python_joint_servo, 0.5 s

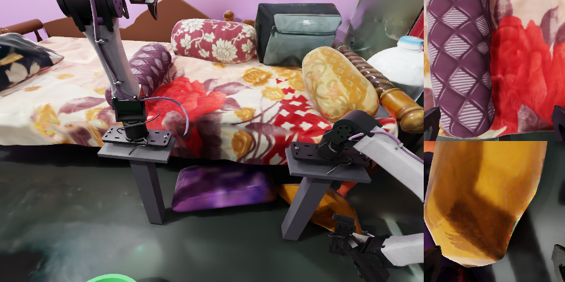R joints -133 195 83 -13 -38 -49, -5 -439 78, 76 -9 -64, -64 6 -77, 90. L joints 12 74 91 -79 7 11, 273 318 736, 48 -2 -88, -2 -100 1, 90. Camera -480 4 875, 76 8 -65, 12 -99 2
right.servo_j([-2.317, 3.411, 1.456, -0.220, -0.672, -0.861])
right.gripper.move(0.090)
left.servo_j([0.215, 1.287, 1.581, -1.379, 0.119, 0.195])
left.gripper.move(0.090)

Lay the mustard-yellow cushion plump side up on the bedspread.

right.servo_j([-2.320, 3.419, 1.455, -0.266, -0.675, -0.878])
